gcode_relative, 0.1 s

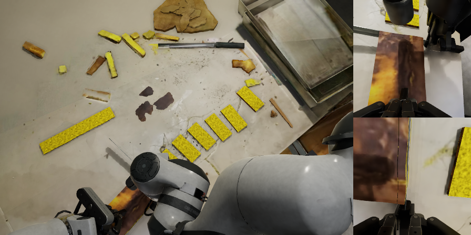R 257 65 30, -21 -1 -98, 23 -97 -4, 17. L 311 212 74, -15 -53 -83, -95 -15 27, 1. Camera 233 58 943, 24 -19 -95, -61 -79 0

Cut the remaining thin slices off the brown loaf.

T1 G91 G1 X0.0 Y0.0 Z0.0 A0.0 B0.1 C0.0 S0.0
T2 G91 G1 X0.0 Y0.0 Z0.0 A0.0 B0.0 C0.0 S0.5
